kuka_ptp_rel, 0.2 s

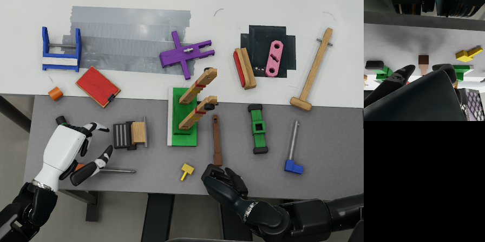R joints -46 -38 89 -40 -111 -11 48, 311 -60 32, 69 5 -72, -8 100 0, 28, tips -11 71 197, -5 116 195, -15 81 136, -37 91 130, -58 103 126. L joints -2 57 -29 -28 7 9 18, 360 200 128, 30 -92 -25, 90 18 39, 30, tips 17 57 192, 26 140 188, 33 95 136, 54 101 128, 77 112 122. Camera 129 26 1140, 26 1 -96, 3 -100 0

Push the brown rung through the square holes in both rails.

R: PTP_REL {A1 -1.42, A2 0.01, A3 2.23, A4 0.07, A5 0.24, A6 2.18, A7 0.75}
R: GRIP(35.4)
L: PTP_REL {A1 0.49, A2 0.15, A3 -0.76, A4 -1.08, A5 4.26, A6 2.57, A7 0.98}
L: GRIP(36.8)
